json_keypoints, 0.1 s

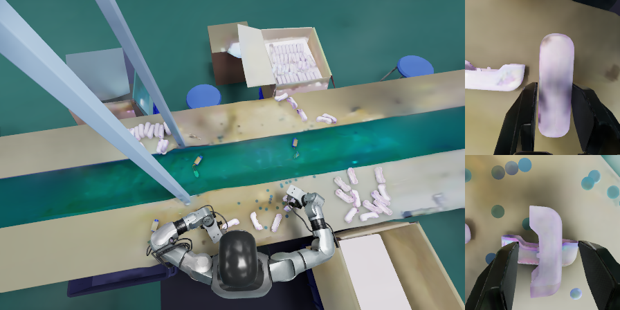R 279 -276 76, 24 32 -92, 80 -60 0, 47. L 143 111 63, -33 -18 -93, -48 88 0, 26. Camera 76 15 1117, 40 0 -92, -4 -100 -2
{"right": {"points": [250.7, -315.0, 185.6, 252.3, -256.3, 75.6, 306.3, -296.6, 75.6]}, "left": {"points": [182.4, 132.6, 174.8, 132.0, 131.7, 63.4, 154.1, 90.9, 63.4]}}

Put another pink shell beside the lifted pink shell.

{"right": {"points": [250.9, -317.3, 158.4, 253.3, -257.1, 49.4, 306.9, -296.4, 49.1]}, "left": {"points": [183.0, 133.2, 150.2, 136.5, 127.0, 38.4, 153.4, 95.9, 38.6]}}
